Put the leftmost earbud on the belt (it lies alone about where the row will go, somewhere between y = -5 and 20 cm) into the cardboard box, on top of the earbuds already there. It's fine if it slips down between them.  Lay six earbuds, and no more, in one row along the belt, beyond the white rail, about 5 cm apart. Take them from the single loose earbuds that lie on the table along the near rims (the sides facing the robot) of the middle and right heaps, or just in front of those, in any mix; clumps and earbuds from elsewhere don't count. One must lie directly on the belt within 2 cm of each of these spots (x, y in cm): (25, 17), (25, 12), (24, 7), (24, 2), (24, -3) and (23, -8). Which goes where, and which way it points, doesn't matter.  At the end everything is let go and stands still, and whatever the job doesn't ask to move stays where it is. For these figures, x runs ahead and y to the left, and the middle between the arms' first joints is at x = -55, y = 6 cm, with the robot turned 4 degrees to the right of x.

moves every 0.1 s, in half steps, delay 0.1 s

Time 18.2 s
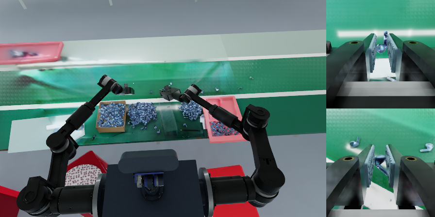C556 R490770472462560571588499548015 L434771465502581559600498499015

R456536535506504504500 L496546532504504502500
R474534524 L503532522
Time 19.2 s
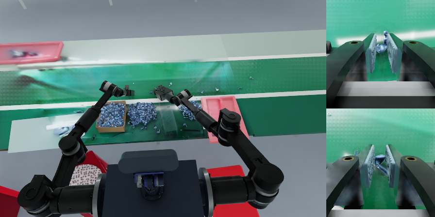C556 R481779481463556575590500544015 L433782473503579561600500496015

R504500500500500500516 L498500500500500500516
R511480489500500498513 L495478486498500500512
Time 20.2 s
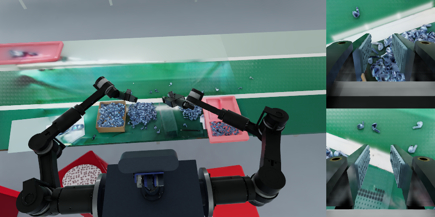C556 R503765445467568566590500544028 L445761435514587548594503466028

R579498393488500493505 L542498374490532501500
R579500391486500493505 L542500374490532501505
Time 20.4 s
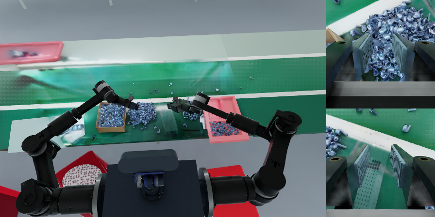C556 R509765436469570564590500544030 L449761425518588544590503457028

R579500391486502495500 L542500372490532501505
R575502394488502495500 L534524400492524500505
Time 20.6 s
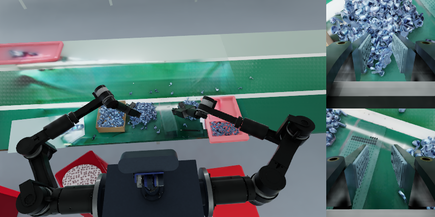C556 R517765424470574560590501544031 L454761411522590538584502446030

R570506396488502493500 L524550429496518500500
R550528433492502496500 L512558465498510500500
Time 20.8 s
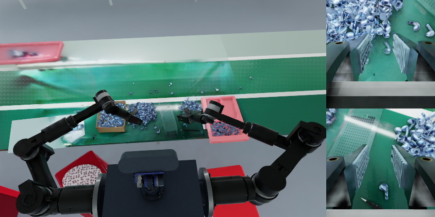C556 R525766412472578556590501543031 L457764401525591534579500439032

R528546468496502498500 L503558490
R511532487 L498532498
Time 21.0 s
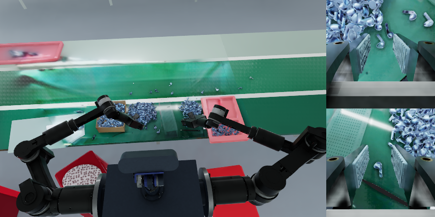C556 R531771406475580555591500543031 L459772398527591532578500437032

R502508496 L498508500
hold
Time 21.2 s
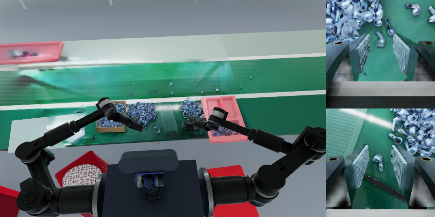C556 R531772405475580554590500543031 L458773397527591532578500437032

hold
R496522504 L500520502
R490542505 L500542506
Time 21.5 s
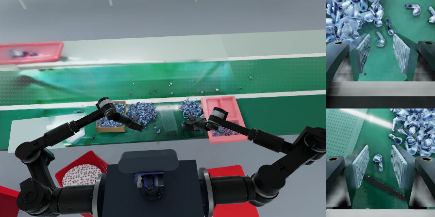C556 R531773405475580554591500543031 L458774398527591532578500437032

R488544505 L500544504
R492538506 L502536502
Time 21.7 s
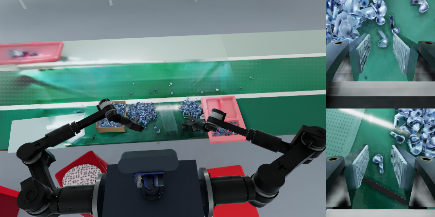C556 R530777406475580555591500542031 L458778399526591532578500437032

R496522504500500500495 L502520502500500500495
R500506500500500500495 L500506500500500500495
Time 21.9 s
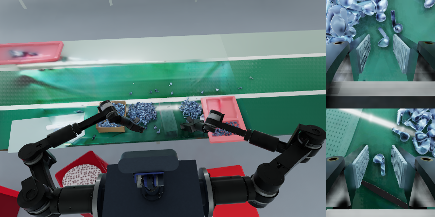C556 R529780407475580555591500542031 L458781399526591532578500437032

R500500500500500500495 L500502500500500500495
R500500500500500500493 L500500500500500500493
